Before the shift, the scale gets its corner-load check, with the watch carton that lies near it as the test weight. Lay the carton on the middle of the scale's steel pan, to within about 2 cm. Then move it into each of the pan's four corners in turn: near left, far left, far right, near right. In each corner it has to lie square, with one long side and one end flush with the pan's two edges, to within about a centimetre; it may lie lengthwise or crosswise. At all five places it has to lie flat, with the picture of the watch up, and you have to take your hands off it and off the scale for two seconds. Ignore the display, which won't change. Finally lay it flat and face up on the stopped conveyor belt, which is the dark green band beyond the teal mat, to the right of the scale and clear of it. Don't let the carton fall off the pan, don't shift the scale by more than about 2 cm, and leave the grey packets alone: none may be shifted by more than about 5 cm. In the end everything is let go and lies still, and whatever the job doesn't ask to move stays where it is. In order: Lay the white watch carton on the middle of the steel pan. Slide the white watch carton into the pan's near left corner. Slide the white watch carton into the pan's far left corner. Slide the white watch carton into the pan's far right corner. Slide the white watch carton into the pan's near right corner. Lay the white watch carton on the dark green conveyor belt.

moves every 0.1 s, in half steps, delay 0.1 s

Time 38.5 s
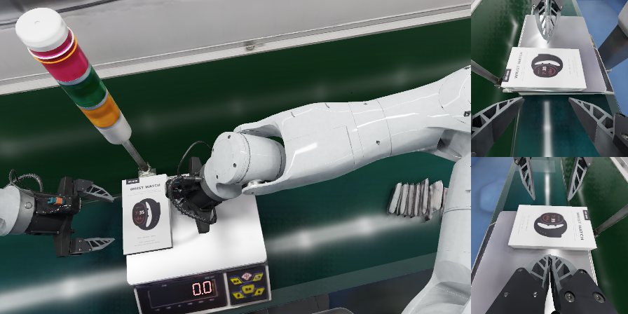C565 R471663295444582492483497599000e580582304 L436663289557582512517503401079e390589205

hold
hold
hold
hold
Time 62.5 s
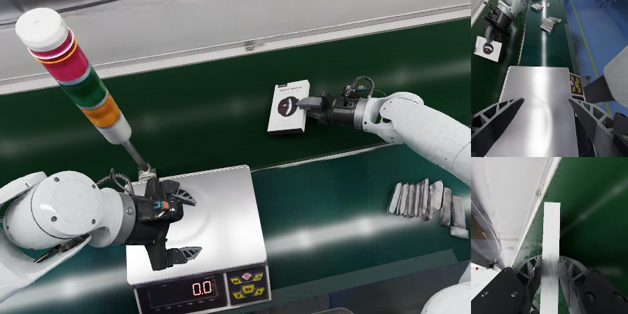C565 R544683373423546543548588491022e609607283 L483646282557581512517503401079e389583220

R500506498500500500519
R500504498500500498513
hold
hold
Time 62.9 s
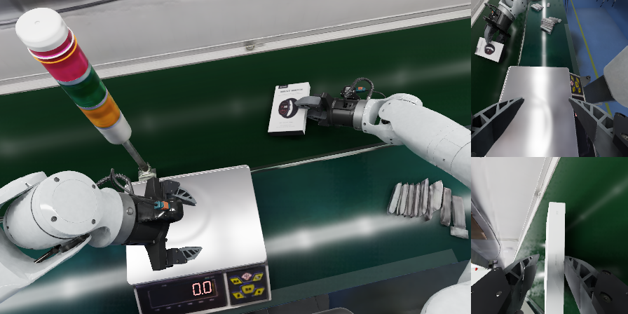C565 R544684373423546543548588491039e609607283 L483646282557581512517503401079e389583220

hold
hold
R502502500500500500521
R502502500500500500521
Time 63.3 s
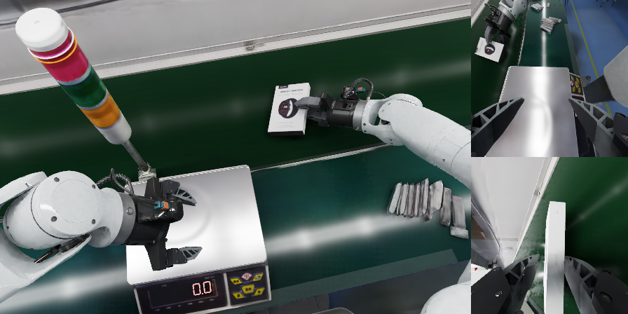C565 R544684372423546543548587491047e609607283 L483646282557581512517503401079e389583220

R502502500500500500531
R500502500500500500522
R500504500500500500512
hold
